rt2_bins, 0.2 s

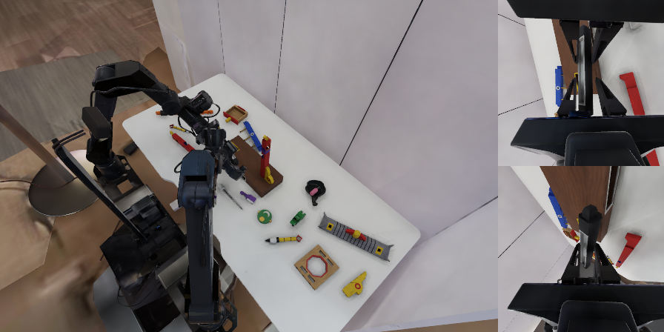R 367 53 100, 58 42 -70, -81 19 -56, 25. L 370 98 106, 35 -57 -74, -83 18 -53, 37. Camera 30 -471 900, 37 43 -82, 76 -65 0

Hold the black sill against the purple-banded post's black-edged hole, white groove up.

0 129 127 127 128 129 128 255 127 129 129 128 128 128 155
